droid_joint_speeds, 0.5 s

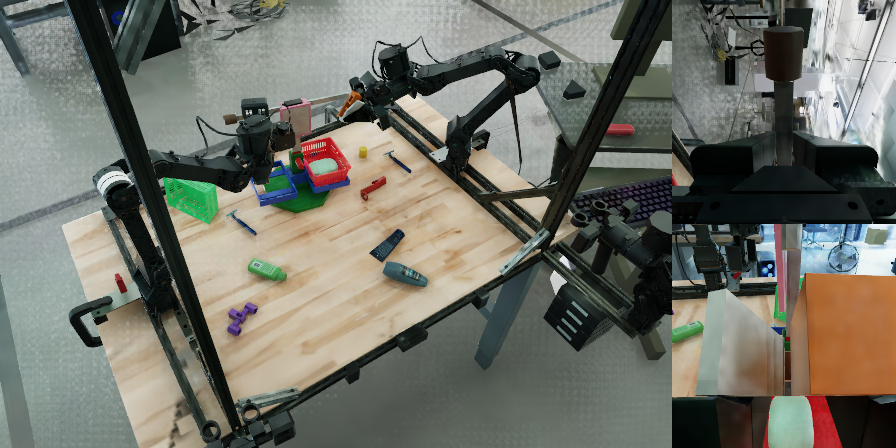R joints -43 58 31 7 -34 -12, 155 -159 219, 14 95 -29, 99 -14 1, 26. L joints 6 90 52 36 -59 90, 190 77 288, 91 -43 0, 0 -1 100, 14. Camera -791 462 1036, 57 -36 -74, -53 -85 0

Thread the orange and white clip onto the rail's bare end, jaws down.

[0.07, 0.05, 0.65, -1.27, 0.32, -0.30, 0.99, 0.00, 0.00, 0.00, 0.00, 0.00, 0.00, 1.00]
